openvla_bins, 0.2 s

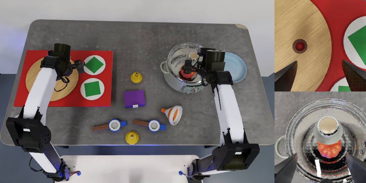R 261 -115 889, -9 -30 95, 99 7 12, 73. L -314 -92 932, -11 0 99, 95 -30 10, 67. Camera 993, 3 -38 -92

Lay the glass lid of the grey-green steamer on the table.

130 121 129 122 132 125 209 127 123 132 123 124 128 191
